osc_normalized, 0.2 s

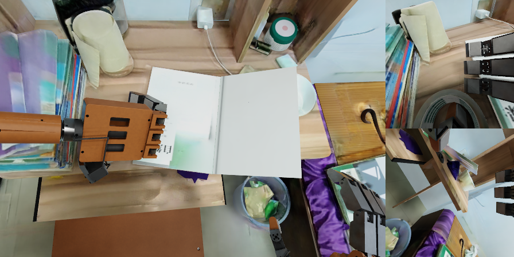R 238 -444 77, 65 27 -71, -31 95 7, 114, tips -129 -32 146, -226 -162 111, -203 -195 108, -176 -221 95. L 485 -39 33, 57 51 -64, 68 -73 2, 37, tips -136 63 126, -130 103 127, -109 132 126, -84 156 113. Camera 276 -167 601, 33 -11 -94, -8 -99 9

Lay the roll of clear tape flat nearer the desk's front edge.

[0.000, 0.000, 0.000, 0.000, 0.000, 0.000, -1.00, 0.000, 0.000, 0.000, 0.000, 0.000, 0.000, 0.000, 0.000, 0.000, 0.000, 0.000, 0.000, 0.000, 0.000, 0.000, 0.000, 0.000, 0.000, 0.41, 0.000, 0.000, 0.000, 0.005, -0.006, -0.004, 0.006, -0.006, -0.001, 0.005, -0.006, 0.000]
